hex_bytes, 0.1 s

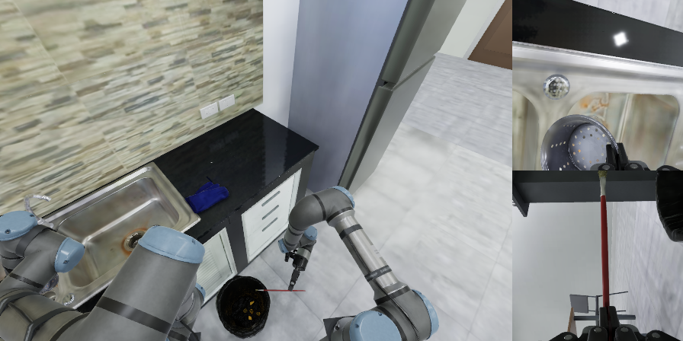R 139 1258 330, -46 0 -89, 1 100 -1, 5. L -733 738 204, -43 88 -22, -50 -43 -75, 6. Camera 872, -2 73 68, 100 3 0

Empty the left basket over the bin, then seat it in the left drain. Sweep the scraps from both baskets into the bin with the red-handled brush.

800800800800800800FEB74D8128E8860847793FFF
